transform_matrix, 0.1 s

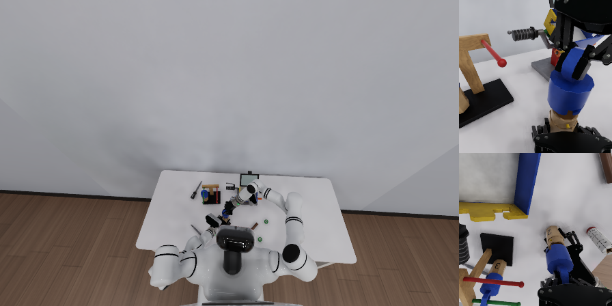R 333 35 147, -7 50 -87, -99 -17 -1, 12. L 326 32 27, 64 -46 -61, -58 -81 0, 42. Camera -102 11 1281, 63 -1 -78, -1 -100 0
right matrix: 0.156 -0.985 -0.074 0.333 -0.851 -0.172 0.496 0.035 -0.501 -0.014 -0.865 0.147; gripper: 0.012
left matrix: 0.496 -0.584 0.643 0.326 -0.353 -0.812 -0.465 0.032 0.793 0.004 -0.609 0.027; gripper: 0.042

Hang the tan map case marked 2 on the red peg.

right matrix: 0.150 -0.986 -0.071 0.329 -0.852 -0.165 0.497 0.034 -0.502 -0.014 -0.865 0.133; gripper: 0.000
left matrix: 0.496 -0.585 0.642 0.326 -0.353 -0.811 -0.467 0.032 0.794 0.005 -0.608 0.027; gripper: 0.000
